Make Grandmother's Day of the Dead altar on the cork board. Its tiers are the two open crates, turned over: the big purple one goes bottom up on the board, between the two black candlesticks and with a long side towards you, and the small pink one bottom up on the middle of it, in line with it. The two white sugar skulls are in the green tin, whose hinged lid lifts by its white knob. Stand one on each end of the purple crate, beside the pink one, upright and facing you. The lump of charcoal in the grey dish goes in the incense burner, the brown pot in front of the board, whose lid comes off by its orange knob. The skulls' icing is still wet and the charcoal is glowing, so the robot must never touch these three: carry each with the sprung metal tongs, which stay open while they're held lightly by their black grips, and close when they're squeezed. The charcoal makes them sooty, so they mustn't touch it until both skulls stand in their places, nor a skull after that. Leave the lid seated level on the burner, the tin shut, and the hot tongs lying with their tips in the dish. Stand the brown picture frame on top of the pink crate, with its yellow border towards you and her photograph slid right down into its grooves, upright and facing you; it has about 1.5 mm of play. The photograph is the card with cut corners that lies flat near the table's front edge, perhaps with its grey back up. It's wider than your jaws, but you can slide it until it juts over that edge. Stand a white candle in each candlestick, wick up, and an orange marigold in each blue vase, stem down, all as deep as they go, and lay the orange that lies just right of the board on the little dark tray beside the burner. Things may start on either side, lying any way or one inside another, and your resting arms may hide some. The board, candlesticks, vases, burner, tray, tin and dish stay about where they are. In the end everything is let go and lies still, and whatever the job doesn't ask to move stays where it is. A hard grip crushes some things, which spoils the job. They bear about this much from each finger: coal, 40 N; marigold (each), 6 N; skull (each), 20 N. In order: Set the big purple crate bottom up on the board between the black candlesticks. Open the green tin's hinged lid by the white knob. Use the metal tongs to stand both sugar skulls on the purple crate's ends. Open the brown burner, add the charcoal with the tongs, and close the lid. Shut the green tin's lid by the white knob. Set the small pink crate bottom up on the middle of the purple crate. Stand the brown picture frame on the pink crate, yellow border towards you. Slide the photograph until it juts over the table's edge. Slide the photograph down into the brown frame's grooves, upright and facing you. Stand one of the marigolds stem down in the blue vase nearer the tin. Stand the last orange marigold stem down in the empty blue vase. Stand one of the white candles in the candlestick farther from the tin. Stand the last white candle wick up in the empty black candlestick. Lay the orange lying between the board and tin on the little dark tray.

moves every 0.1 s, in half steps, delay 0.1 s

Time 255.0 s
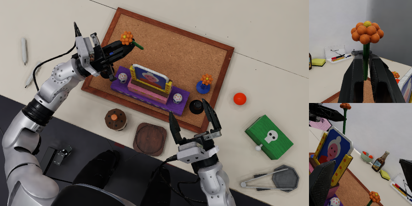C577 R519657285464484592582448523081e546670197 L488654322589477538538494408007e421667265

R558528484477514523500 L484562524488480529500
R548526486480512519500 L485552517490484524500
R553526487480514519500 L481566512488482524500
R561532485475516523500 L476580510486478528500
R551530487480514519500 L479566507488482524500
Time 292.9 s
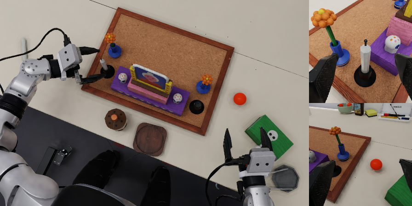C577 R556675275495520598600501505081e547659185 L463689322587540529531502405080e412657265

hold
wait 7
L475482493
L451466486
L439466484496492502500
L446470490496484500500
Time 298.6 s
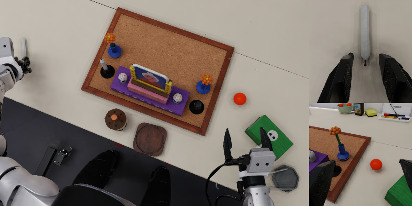C577 R556675275495520598600501505081e547659185 L397707330489577563598500518032e408654262

L494514511
L495514509
L495514509
L498510505
L499506503
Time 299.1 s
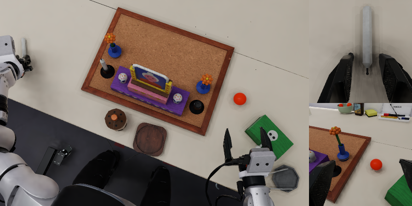C577 R556675275495520598600501505081e547659185 L396710333488577563598500519032e412656265

hold
L503502503
L503502503
L505500502
hold
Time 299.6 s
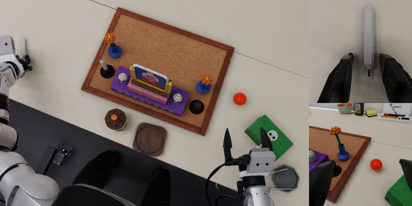C577 R556675275495520598600501505081e547659185 L396710333488577563598501519032e413656266

L504500500
hold
hold
hold
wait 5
L498500501500500500495
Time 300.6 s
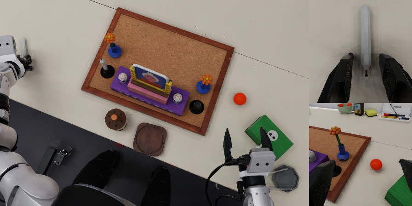C577 R556675275495520598600501505081e547659185 L397710333489577563598500517032e412656266

L498500501498500501495
L498500501498500501492
L503498503500500500492
L506498504502502499492
L506496504502502499492
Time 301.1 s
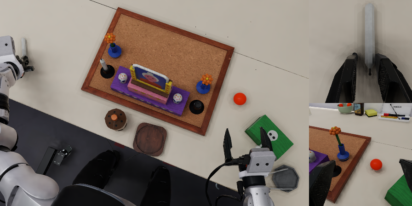C577 R556675275495520598600501505081e547659185 L396711333488577562598501518021e413656266

L503498503502500499492
L501498502500500500493
L498500501500500500494
L500500500500500500495
L500500500500500500495
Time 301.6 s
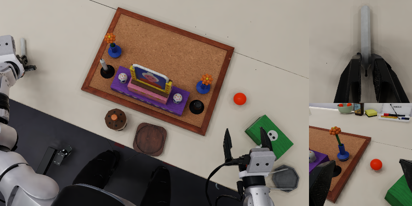C577 R556675275495520598600501505081e547659185 L396710333488577563598501518011e413656266

L503500501500500500495
L500502500500500500506
hold
hold
hold
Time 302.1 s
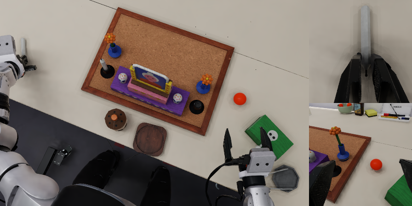C577 R556675275495520598600501505081e547659185 L396710333488577563598501518011e412656266

hold
R472506496496488502460 L504472498
R444510491492474506460 L509444496503504503500
R423514487488464507463 L528438488509512505500
R420516486487464510482 L540444486514518507500
R418518484487464510494 L557452487520524511500
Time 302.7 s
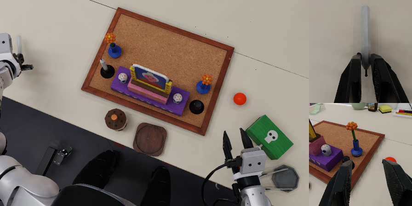C577 R548676274481524595598503519035e548658184 L397703331487575565599506514011e408652261

R418518484485462511500 L564452488527528513500
R418518484485462511500 L568458487530532514500
R418516484485462511500 L569458489532534515500
R417518483485462511500 L567458489533534517500
R418518480485462511500 L560458488534536518500
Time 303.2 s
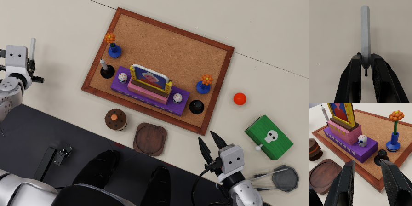C577 R531679271454531583589512545031e549656187 L409698326495563577598516493011e401648252

R444514486489476509500 L559460486533536517500
R472510490493488505500 L557462487531536517500
R491504495 L557464487531536517500
R495502498 L556468483530538520500
R497502497 L554474480529538518500
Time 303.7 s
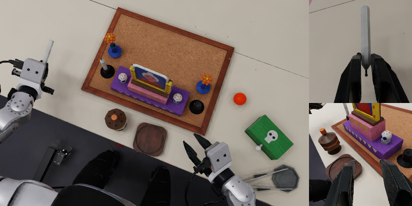C577 R522681269442533574581518556031e551656189 L422691322512544589589534471011e399647247

L553482476527538519500e495510483
L553484476525538518500
L552486474523538519500
L551486472524538520500
L550490470523538519500
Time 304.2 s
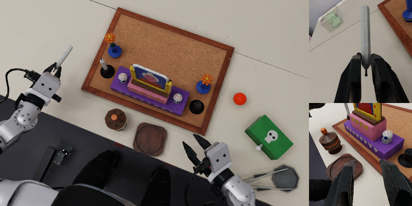C577 R522681269442533574581518556031e551656189 L433687319531530590575551457011e398648244

L550492470523538519500
L549494471523538519500
L549492471523538519500
L549488473523538519500
L549490473523538519500
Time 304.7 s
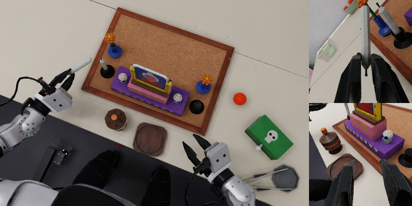C577 R522681269441533574581518556031e551656189 L445685313554521581550570449011e399649245

L550490475523538519500
L550490475523538519500
L549492473523538519500
L548494474523538519500
L547496472523536519500
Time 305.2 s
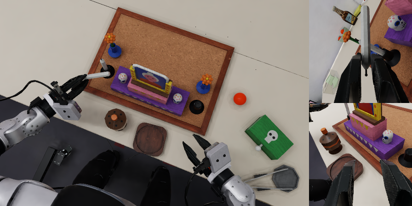C577 R522681269441533574581518556031e551656189 L455682309572516568527583451011e399650247

L545496473521536519500
L545496473522536521500
L546496474524534520500
L546498474524534520500
L546498474524534520500
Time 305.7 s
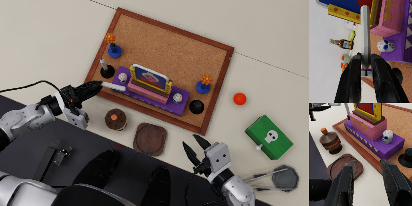C577 R522681269441533574581518556031e551656189 L466680304585518549501593463011e401651250

L545498473522534521500
L543500473524532522500
L545498473524532522500
L547498472524532522500
L545498473524532520500
